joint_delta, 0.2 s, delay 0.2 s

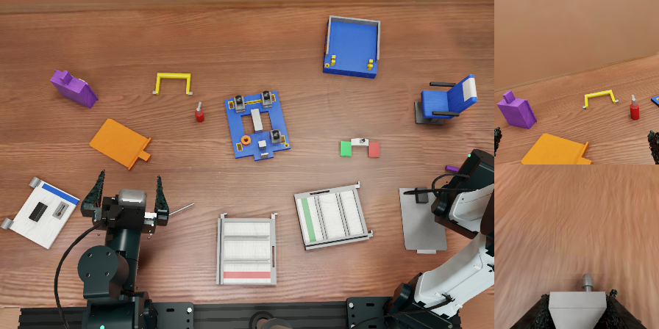R joints -29 111 25 43 41 32, 238 -516 15, 14 -85 -50, -99 -17 0, 30. L joints 3 1 0 -5 5 15, 242 246 186, 100 -4 -8, -6 -97 -24, 90. Camera 18 46 899, 33 -1 -95, -3 -100 0

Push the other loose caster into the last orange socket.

R539300498276469548489 L500500500500500500501
